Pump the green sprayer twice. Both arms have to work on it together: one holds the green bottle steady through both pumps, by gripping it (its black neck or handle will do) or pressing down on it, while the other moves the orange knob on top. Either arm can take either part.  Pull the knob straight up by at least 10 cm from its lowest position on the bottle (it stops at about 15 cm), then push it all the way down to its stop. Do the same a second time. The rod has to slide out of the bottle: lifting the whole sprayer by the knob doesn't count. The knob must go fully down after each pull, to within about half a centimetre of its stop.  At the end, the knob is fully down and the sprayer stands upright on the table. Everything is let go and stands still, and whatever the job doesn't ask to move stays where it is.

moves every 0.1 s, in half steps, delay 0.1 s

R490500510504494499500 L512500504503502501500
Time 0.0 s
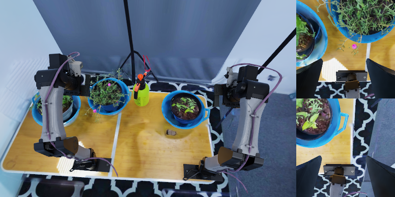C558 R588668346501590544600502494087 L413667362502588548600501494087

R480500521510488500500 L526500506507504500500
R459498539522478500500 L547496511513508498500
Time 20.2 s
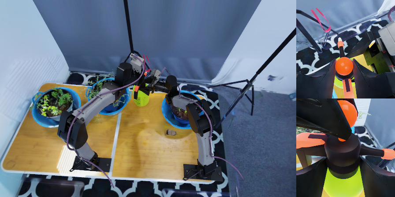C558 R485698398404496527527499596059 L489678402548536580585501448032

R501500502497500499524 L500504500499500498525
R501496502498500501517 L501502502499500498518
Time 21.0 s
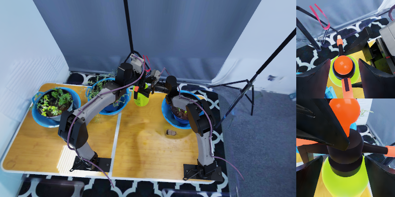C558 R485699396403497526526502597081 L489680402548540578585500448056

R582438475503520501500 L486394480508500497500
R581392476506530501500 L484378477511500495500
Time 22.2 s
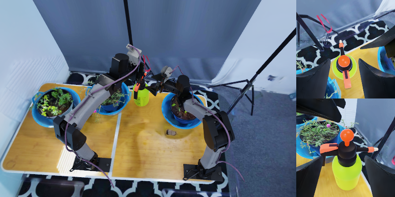C558 R498679390410495543543500590081 L486661398548538579585500448056

R502508503 L499492498
R501508502
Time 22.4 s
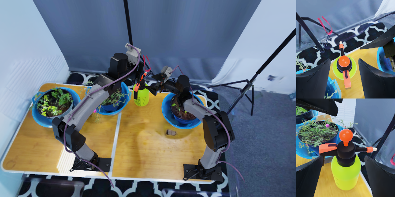C558 R498679390410495543543500590081 L486659398548536580585500448056

R501506502 L500504500
R501506502 L500504500
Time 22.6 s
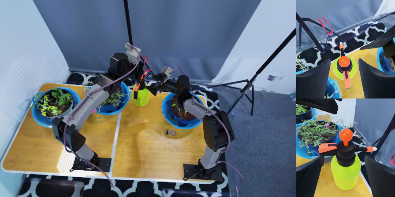C558 R498679390410496543543500590081 L486659398548536580585500448056

R501506502 L500504500
R501504502 L500504500
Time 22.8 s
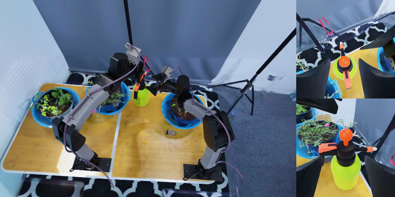C558 R498680390410496543543500590081 L486659398548536580585501448056

R500502500 L500504500
L500504500
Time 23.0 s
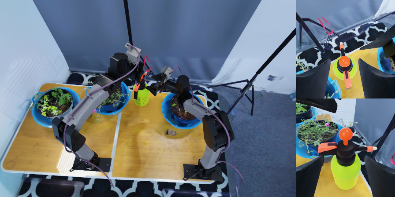C558 R498680390410496543544500590081 L486659398548536580585501448056

L500504500
L500504500
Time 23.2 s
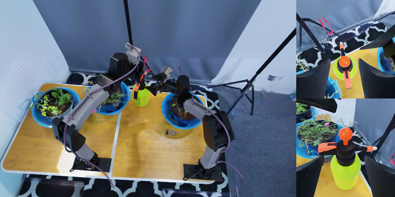C558 R498680390410496543544500590081 L486659398548536580585501448056

L500504500
hold
